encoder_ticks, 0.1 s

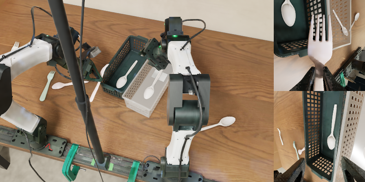R joints 16 97 76 -39 -32 36, 375 -56 175, 27 61 -74, -12 -75 -66, 51. L joints -10 79 52 -46 43 -4, 249 92 150, 10 -70 -70, -25 -70 67, 13. Camera -278 -197 977, 52 14 -84, 26 -97 0
2231,3155,2913,1606,1689,2460,51,1929,2946,2639,1523,2540,2003,13

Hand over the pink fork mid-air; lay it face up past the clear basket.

2220,3097,2830,1736,1549,2521,57,2000,2995,2674,1595,2701,1962,0
